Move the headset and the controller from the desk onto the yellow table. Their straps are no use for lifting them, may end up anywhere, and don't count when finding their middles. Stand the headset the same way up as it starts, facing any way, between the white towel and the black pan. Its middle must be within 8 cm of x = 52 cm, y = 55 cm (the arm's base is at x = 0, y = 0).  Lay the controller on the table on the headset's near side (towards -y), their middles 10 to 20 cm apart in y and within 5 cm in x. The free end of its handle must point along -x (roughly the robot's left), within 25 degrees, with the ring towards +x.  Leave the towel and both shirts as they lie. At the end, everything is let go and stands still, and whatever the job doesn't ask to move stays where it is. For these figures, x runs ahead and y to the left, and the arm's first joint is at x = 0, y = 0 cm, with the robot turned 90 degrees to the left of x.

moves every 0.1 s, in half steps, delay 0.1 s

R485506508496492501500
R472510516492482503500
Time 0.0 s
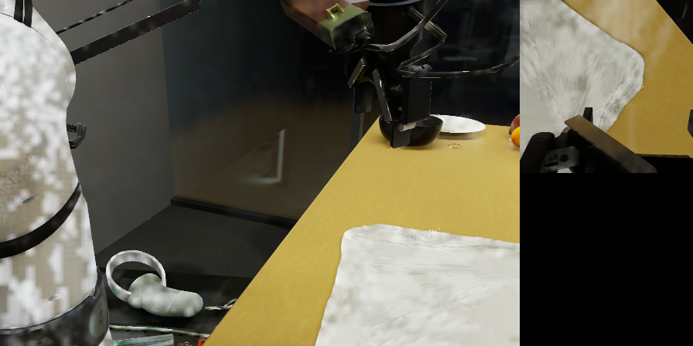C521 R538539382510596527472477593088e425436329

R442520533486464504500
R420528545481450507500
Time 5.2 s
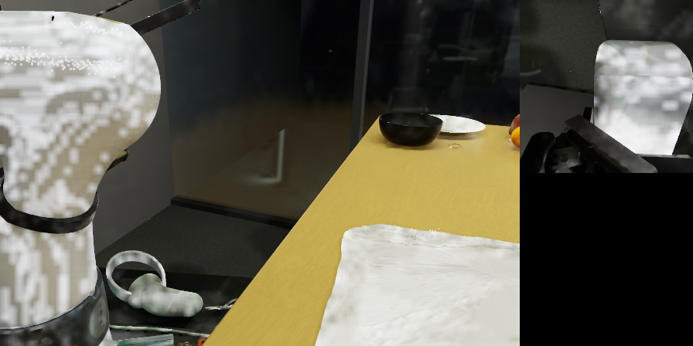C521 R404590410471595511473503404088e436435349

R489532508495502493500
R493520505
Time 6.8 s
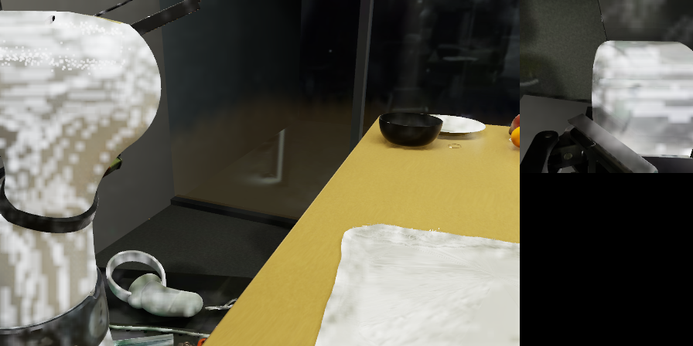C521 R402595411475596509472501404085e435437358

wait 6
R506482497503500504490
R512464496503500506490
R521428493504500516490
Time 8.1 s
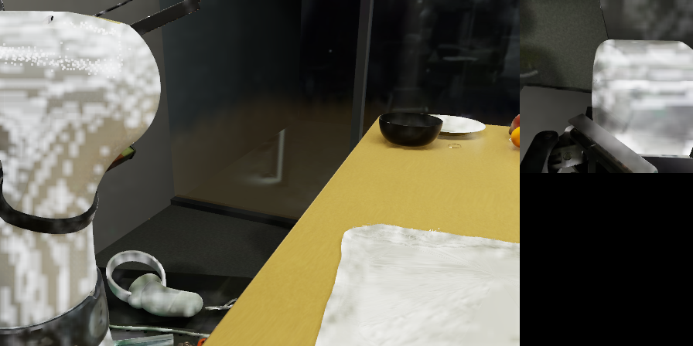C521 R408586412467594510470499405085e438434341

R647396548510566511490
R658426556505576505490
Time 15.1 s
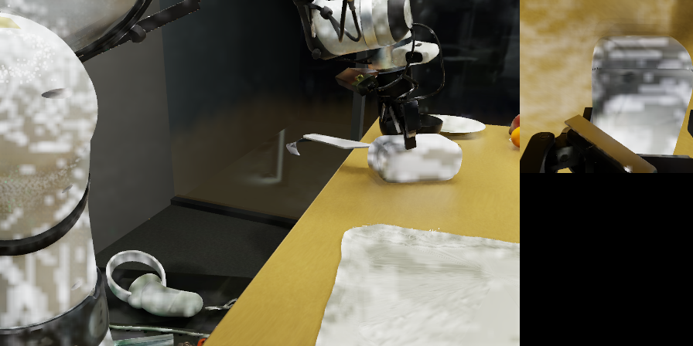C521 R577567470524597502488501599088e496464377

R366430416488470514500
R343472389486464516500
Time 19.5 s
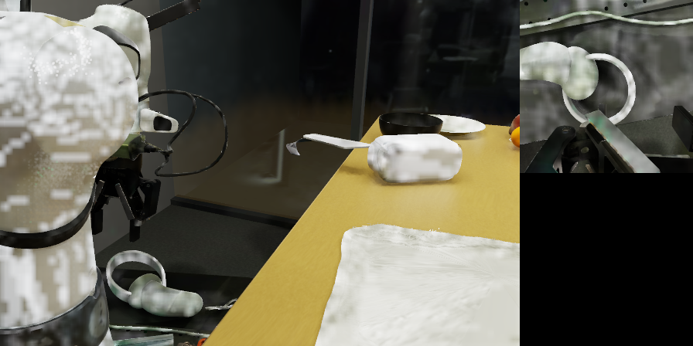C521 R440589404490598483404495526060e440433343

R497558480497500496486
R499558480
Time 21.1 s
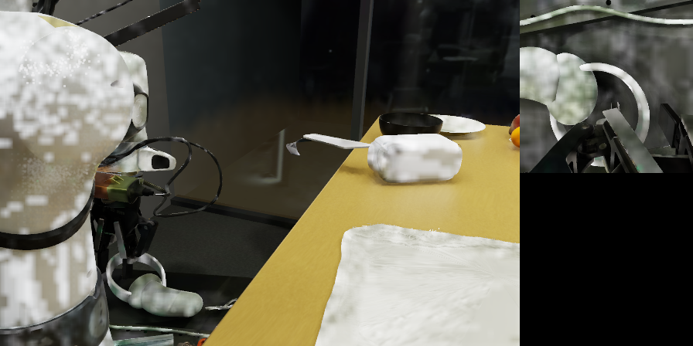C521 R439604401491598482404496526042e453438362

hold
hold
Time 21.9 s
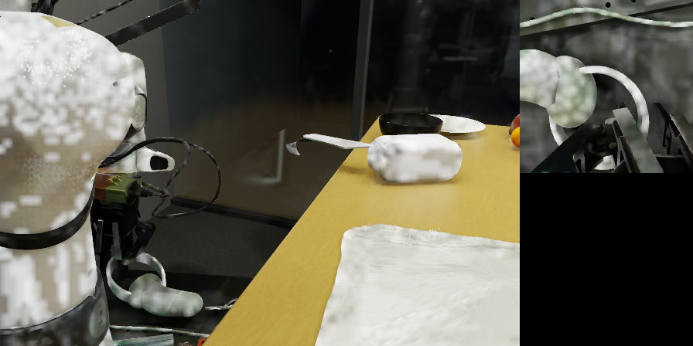C521 R439604401491598482404496526023e453438362

R502498500500500500481
R502498502500500500490
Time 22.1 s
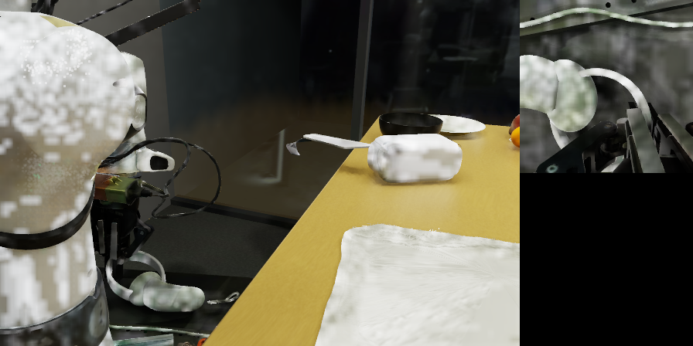C521 R439604401491598482404496526010e453438362

R502498500500500500490
R502498500500500500490
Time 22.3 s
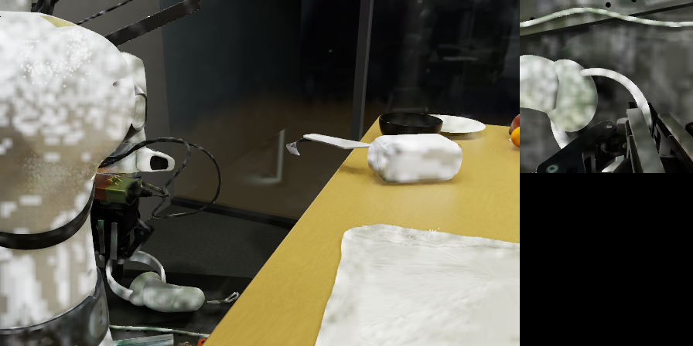C521 R439604401492598482404496526010e453438362

hold
hold
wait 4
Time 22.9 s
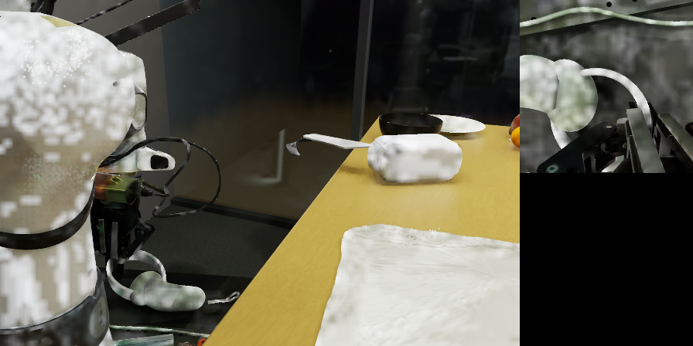C521 R439604401492598482404497526010e453437362

hold
hold
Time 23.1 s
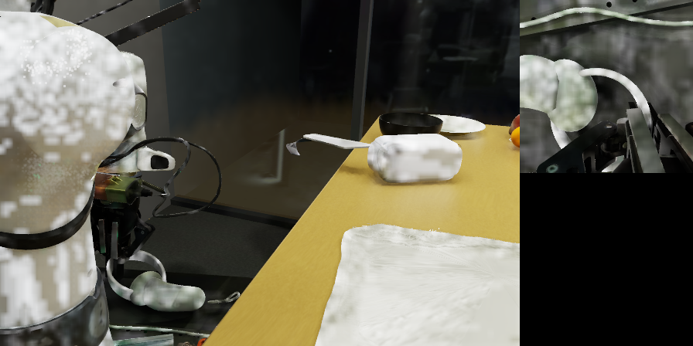C521 R440604401492598482404497526010e453437362

R503484504
R505466509
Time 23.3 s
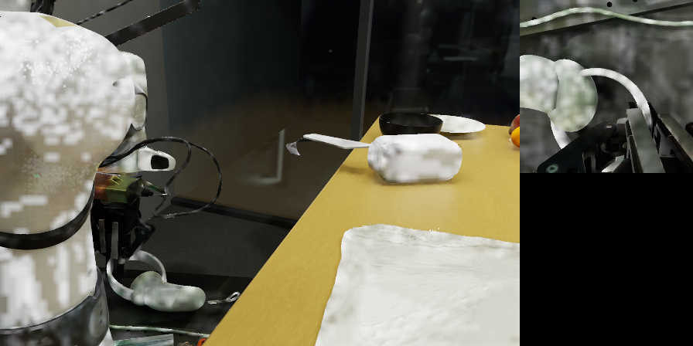C521 R439604401491598482404496526010e453437362

R513432516
R520402523
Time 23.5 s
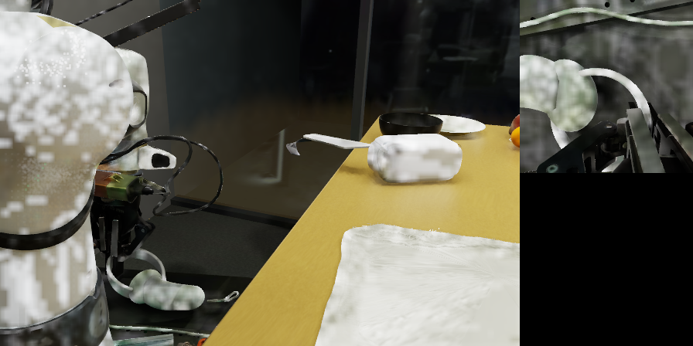C521 R439602401490598482404495527010e451437359

R528366536499510496490
R533342545501522496490
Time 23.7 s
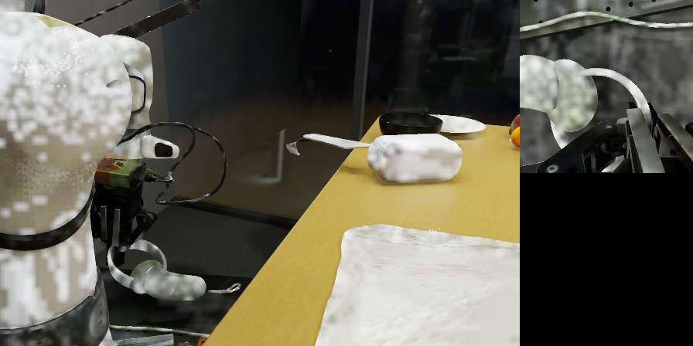C521 R440598402489598481404495527010e447435355

R558342548503542495490
R580350546504560497490
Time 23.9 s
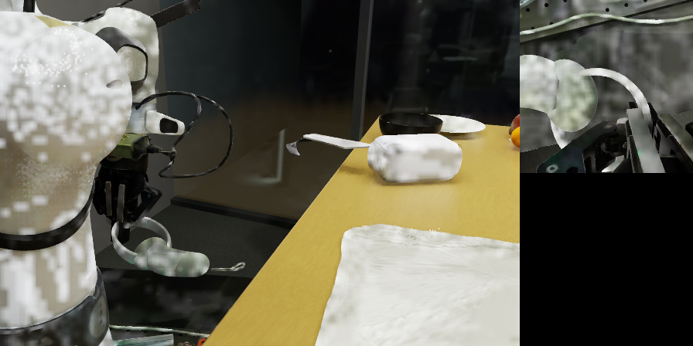C521 R443586405489598482406496534010e438434341

R615390539502574500490
R639428533498582502490
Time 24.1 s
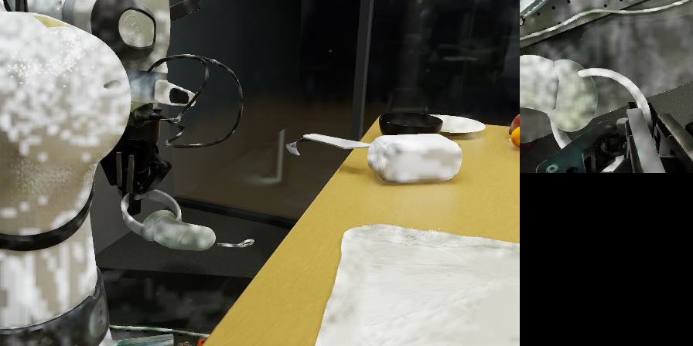C521 R449576409488598485411496546010e432434331

R651462531497586505490
R656482530495586507490
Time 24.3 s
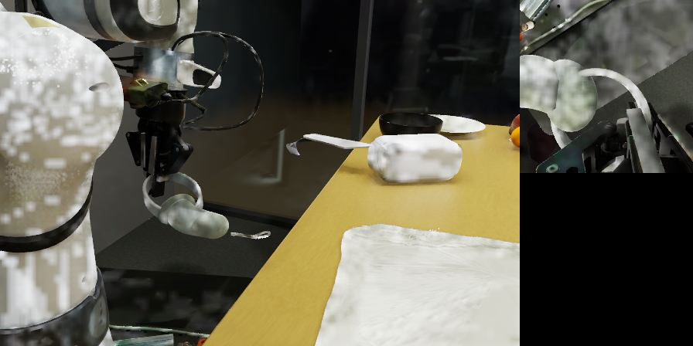C521 R460570410486599490423495563010e429435329

R659492534493584507490
R662496538493584507490
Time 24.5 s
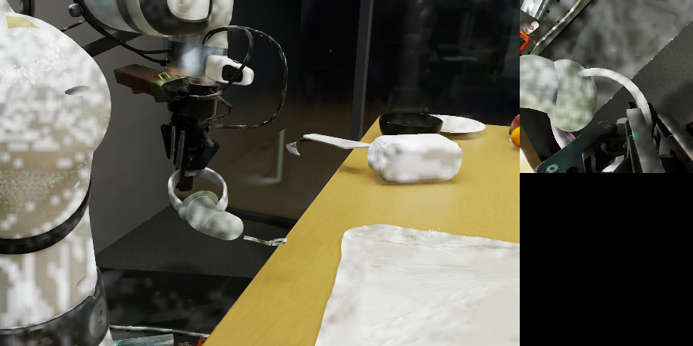C521 R471568411484598494438494578010e431434332

R665500543493584507490
R669502545495586507490
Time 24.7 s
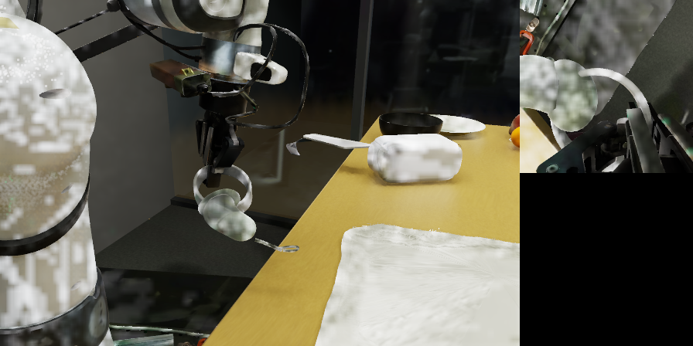C521 R483567413482598497456494589010e436433336

R673504546495586507490
R677508545495586507490
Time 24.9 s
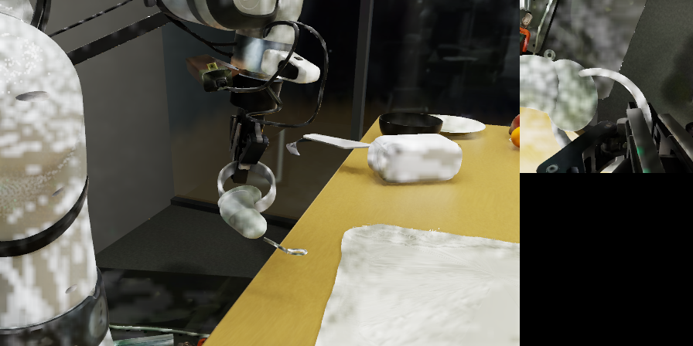C521 R494566414480598501476494597010e442433340

R679510545495584505490
R681512545495584505490
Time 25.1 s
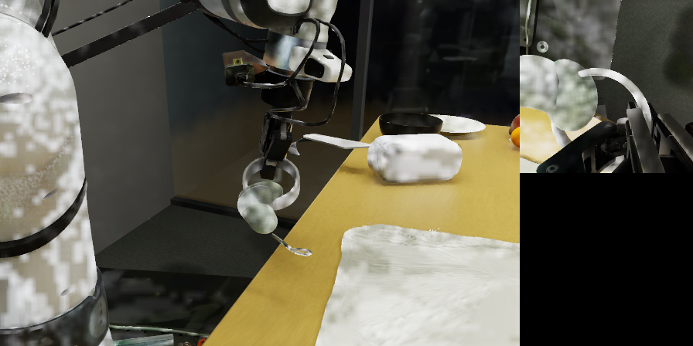C521 R506565416480598505496494600010e449433343

R681514545495586505490
R683516543495586507490
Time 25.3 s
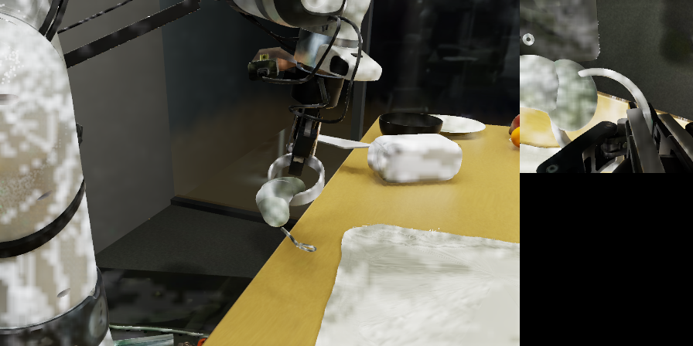C521 R518564419481598509517494598010e456434346

R685518542495586507490
R686520540495586505490
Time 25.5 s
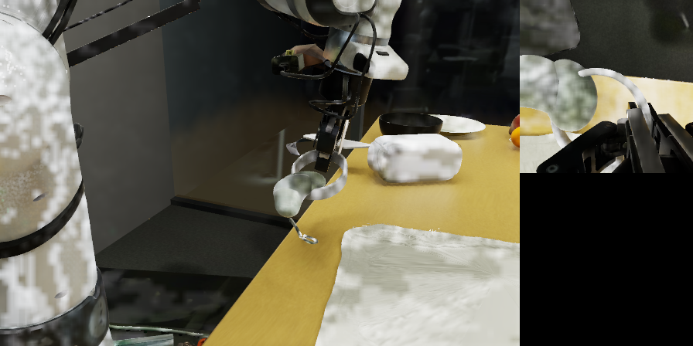C521 R529563421482597513538494593010e464435347

R688522538493586505490
R688522536493586505490
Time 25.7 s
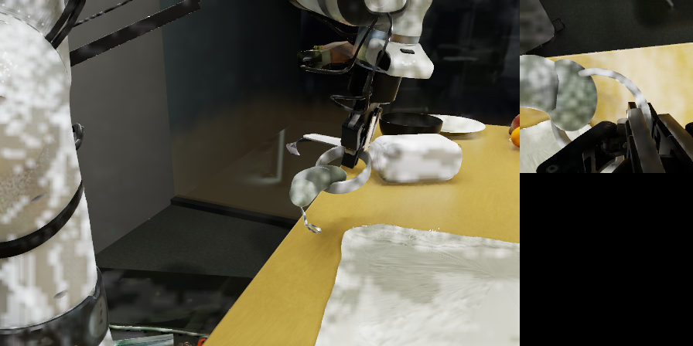C521 R542562423485597517556494583010e471437349

R690524535493586505490
R690526535493586505490
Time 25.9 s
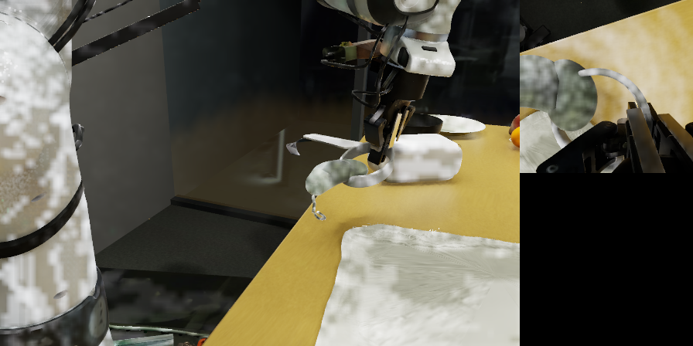C521 R554561425488597520572495569010e477440351

R689530533493586507490
R687532534491586507490
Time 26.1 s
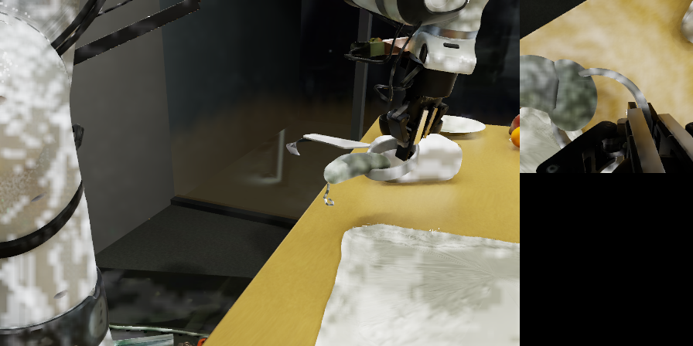C521 R566560427492597523585495552010e483443352

R681550533491586507490
R675568532489584508490
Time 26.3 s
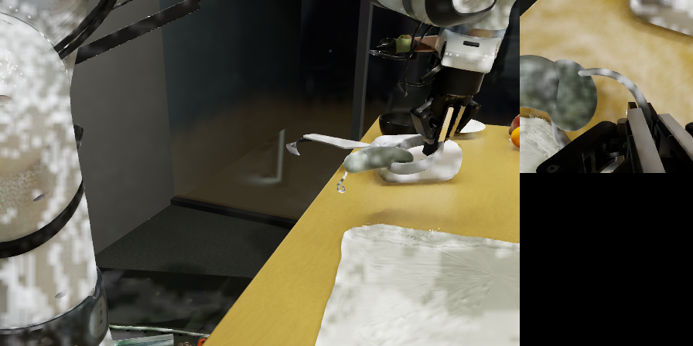C521 R579560429496597525594496533010e489447355

R644596526489562508490
R615616521489542508490
